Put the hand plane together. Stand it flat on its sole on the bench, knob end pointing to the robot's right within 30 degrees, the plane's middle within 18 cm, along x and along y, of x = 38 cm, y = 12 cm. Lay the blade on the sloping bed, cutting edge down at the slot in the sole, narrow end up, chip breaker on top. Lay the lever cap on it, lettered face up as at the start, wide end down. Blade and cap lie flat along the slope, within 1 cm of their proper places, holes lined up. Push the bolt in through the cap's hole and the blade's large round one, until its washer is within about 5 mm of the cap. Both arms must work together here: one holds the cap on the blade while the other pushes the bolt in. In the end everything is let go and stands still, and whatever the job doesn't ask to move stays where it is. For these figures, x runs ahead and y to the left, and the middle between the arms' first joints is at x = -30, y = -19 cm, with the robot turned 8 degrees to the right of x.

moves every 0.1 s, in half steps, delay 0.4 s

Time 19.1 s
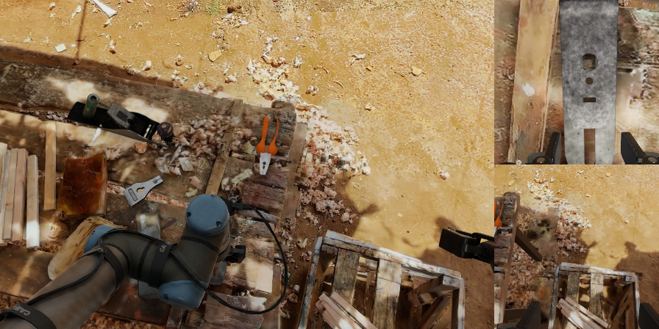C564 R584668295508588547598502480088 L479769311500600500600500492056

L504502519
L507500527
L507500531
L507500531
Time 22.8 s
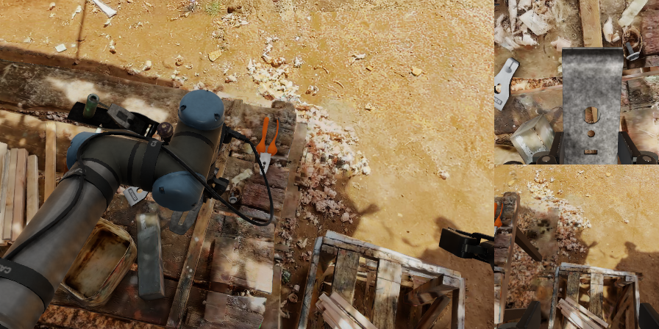C564 R584668295508588547598502480088 L468736340488599494593509464050

L498500504
L495500512502506502490
L490502521502512502490
L484502535502520504490
L478504544502524504490
L473504554503530506490
L466504561503534506490
L463504569503538508490
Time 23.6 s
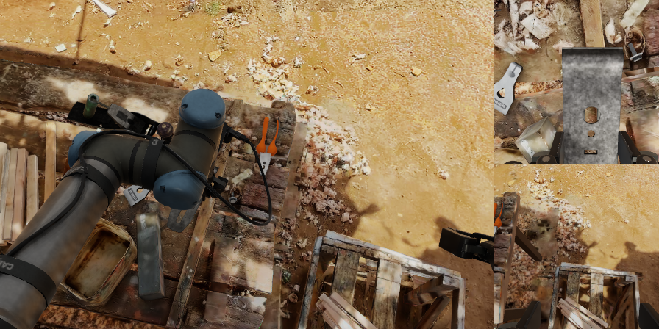C564 R584668295508588547598502480088 L467737342486599495591511460050

L456506574501542510490
L454506578501546514490
L448506581498548516490
L445506585498548518490
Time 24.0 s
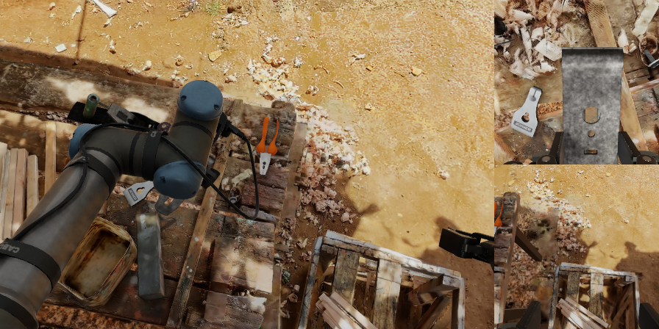C564 R584668295508588547598502480088 L461737354481598500580515441050

L439506584496550518490
L439506584494550520490
L436504582492550521490
L436504580492548523490
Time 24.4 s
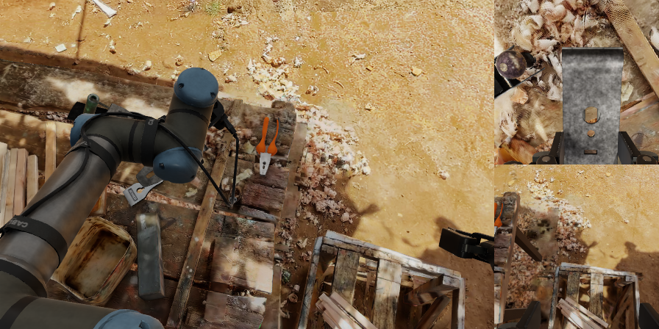C564 R584668295508588547598502480088 L453739368473596506557521421050

L432504576490546523490
L435506572488544523490
L435504566488542523490
L438504560488540523490
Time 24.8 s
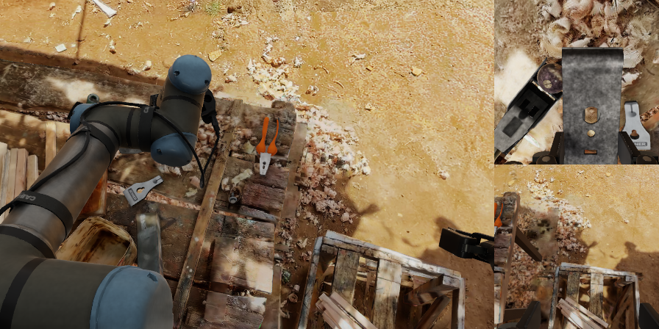C564 R584668295508588547598502480088 L443739381465593511531523408050

L438504556486536523490
L443504551486532523490
L447502545486528521490
L454502538488526517490
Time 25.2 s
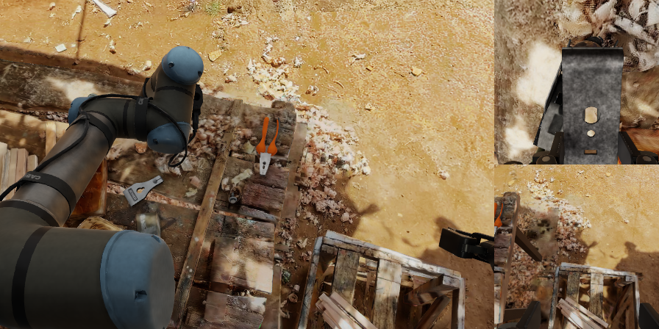C564 R584668295508588547598502480088 L432740393455588516502518402050

L461502532488520515490
L468502523491516511490
L476500518493512509490
L485500511497508506490
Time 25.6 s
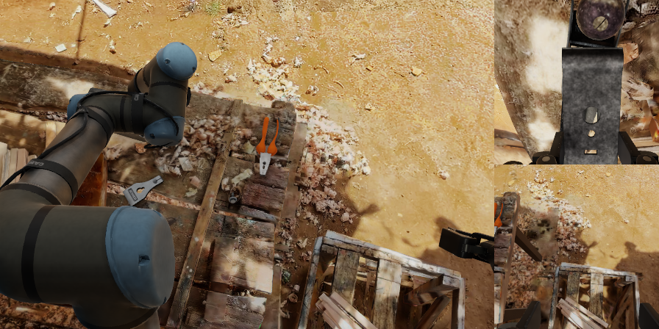C564 R584668295508588547598502480088 L422741402447583518480508402050

L493500507
L496500502
hold
hold
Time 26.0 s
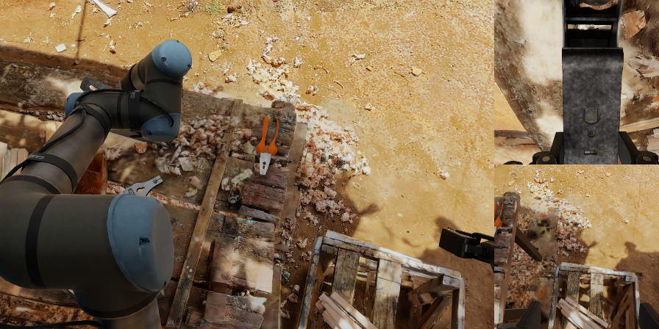C564 R584668295508588547598502480088 L416741406443580519470501405050

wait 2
L498510500501500508490
L498520498505500515490
L500530498506500521490
L500530498506500519490
L502530500505500513490
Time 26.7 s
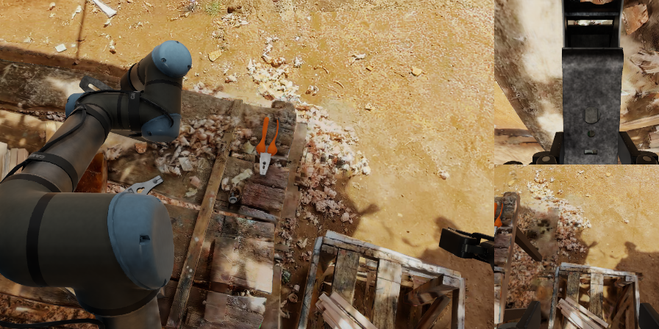C564 R584668295508588547598502480088 L416741407443579519469501405050

L500528498
L502528498
L500526500
L500528500
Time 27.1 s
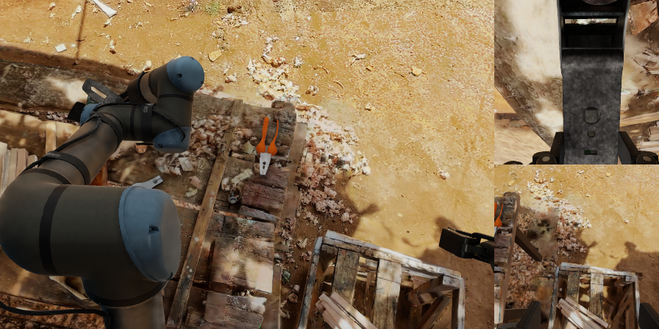C564 R584668295508588547598502480088 L415746406433571522469501405050

L500526500
L500528498
L502526500
L502522500
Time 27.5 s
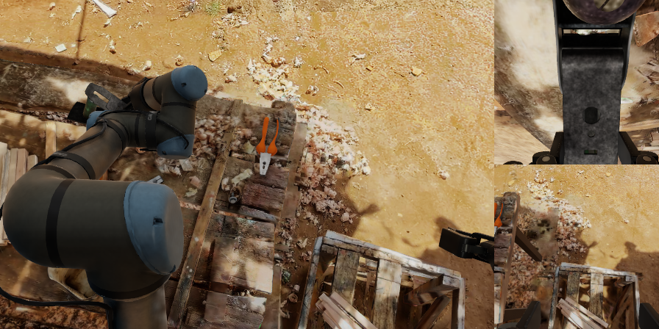C564 R584668295508588547598502480088 L415750406433571523469501405050

L500514500
L500508500
L500506500
L500504500
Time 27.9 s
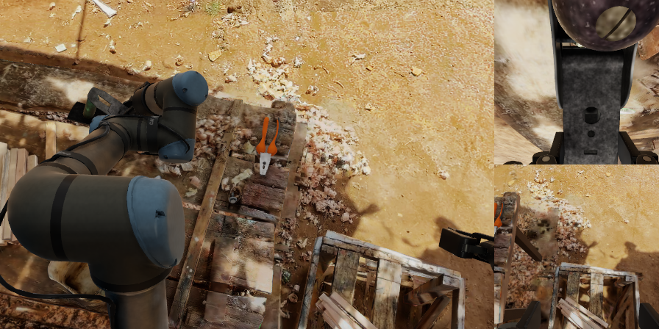C564 R584668295508588547598502480088 L415755406433571523469501405050

hold
L500502500500500500514
L500502500500500500510
L500502500500500500510
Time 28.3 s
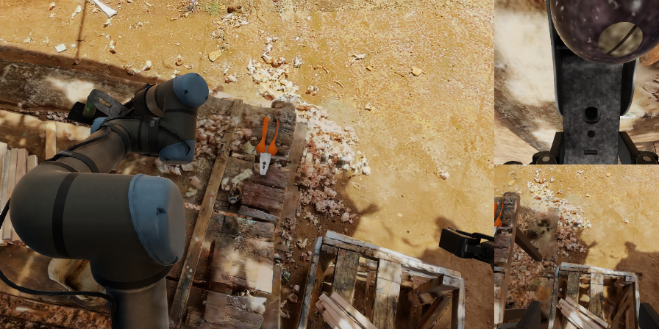C564 R584668295508588547598502480088 L415756406433571523469501405050

hold
hold
hold
hold
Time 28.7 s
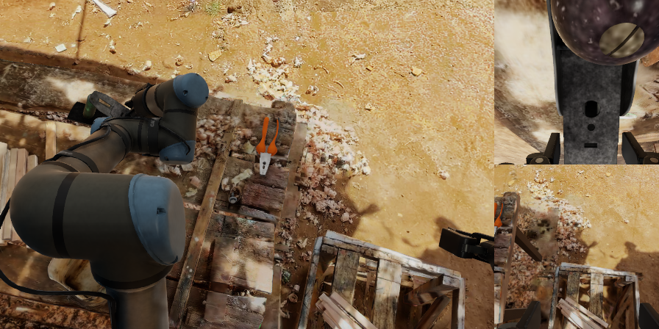C564 R584668295508588547598502480088 L415756406433571523469501405060

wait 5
L502478498
L502458498
L508430485496506500476
L513420475494512497476
L512442477496512498477
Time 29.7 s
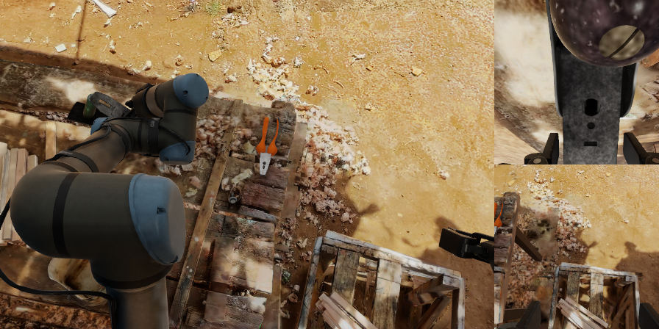C564 R584668295508588547598502480088 L415756406433571523469501405060

L507474491500504498492
L502496500
hold
hold
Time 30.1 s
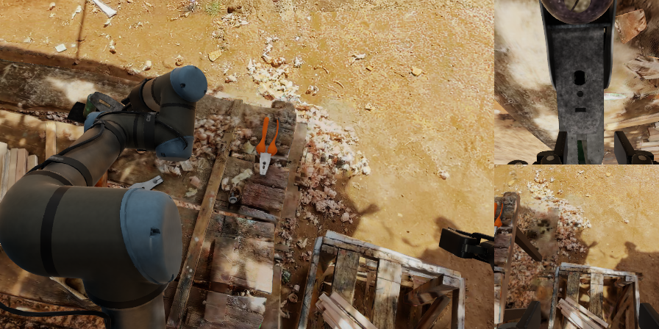C564 R584668295508588547598502480088 L417744403435572524464499407036

hold
hold
hold
L502498500498502500500
